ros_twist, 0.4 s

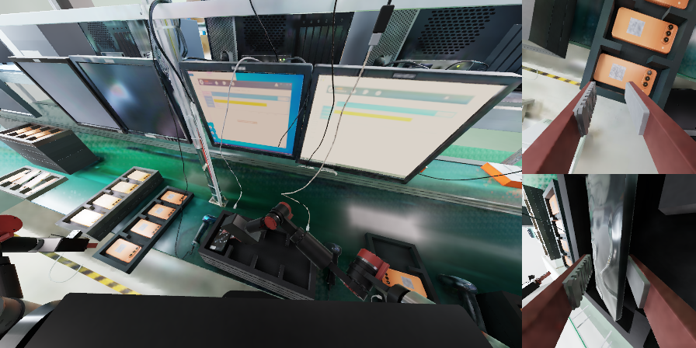R 407 157 141, 20 64 -75, -23 -71 -67, 34. L 339 739 149, 35 1 -94, 3 -100 0, 30. Base. Head 0 41. Camera 108 -3 789, 73 2 -68, 3 -100 -1

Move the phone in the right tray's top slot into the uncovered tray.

right_twist: {linear: {x: -0.011, y: -0.027, z: 0.005}, angular: {x: -0.07, y: 0.01, z: 0.01}}
right_gripper: {position: 0.035}
left_twist: {linear: {x: 0.000, y: 0.000, z: 0.000}, angular: {x: 0.00, y: 0.00, z: 0.00}}
left_gripper: {position: 0.030}
cmd_vel: {linear: {x: 0.000, y: 0.000}, angular: {z: 0.000}}
head: {pan: 0.00, tilt: 0.00}
